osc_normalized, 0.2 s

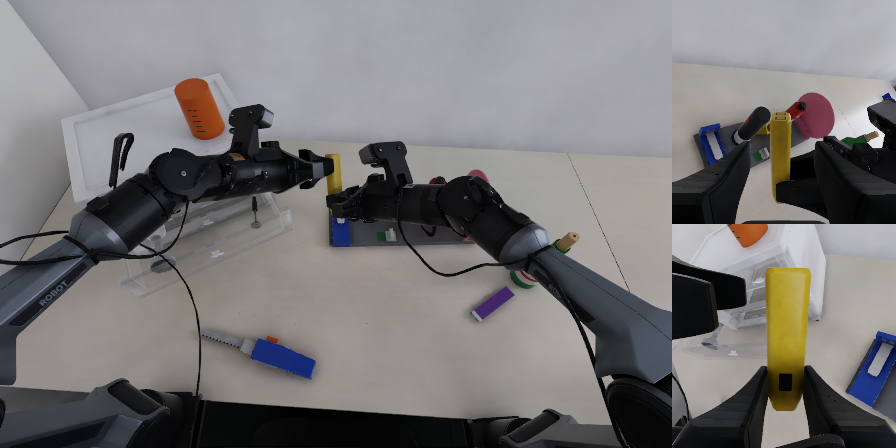R 340 11 251, 39 76 -53, 60 -64 -48, 26. L 357 54 313, 59 -65 -48, -40 -76 52, 50. Camera 3 -2 709, 53 3 -85, 7 -100 1

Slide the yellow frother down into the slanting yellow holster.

[0.000, 0.000, 0.000, 0.000, 0.000, 0.000, 1.00, 0.000, 0.002, -0.002, 0.000, 0.000, 0.000, -0.03]
